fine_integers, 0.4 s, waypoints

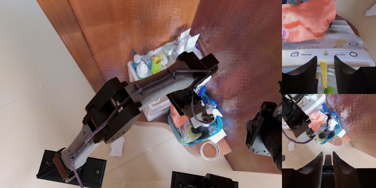R 170 -234 558, 71 0 -71, 0 -100 0, 17. L 287 -93 276, -22 -13 -97, -62 79 3, 30. Camera 49 0 1028, 31 5 -95, 16 -99 0
17030,-23436,55818,-28992,19,-12051,1672,28742,-9278,27648,9519,-27301,724,2999

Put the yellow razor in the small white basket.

17046,-23440,55801,-28995,20,-12043,1585,28588,-9658,28055,9537,-27209,962,3005
